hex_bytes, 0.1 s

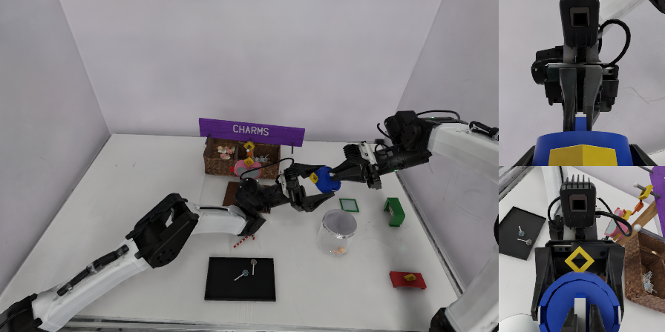R 217 467 491, -87 49 6, -12 -35 93, 8. L 196 489 496, 87 -49 -6, 13 35 -93, 68. Camera 691, 1 67 75, 100 -2 0

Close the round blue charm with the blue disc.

7FF8047FC800800800FFF7FB7FF7FD800800800688
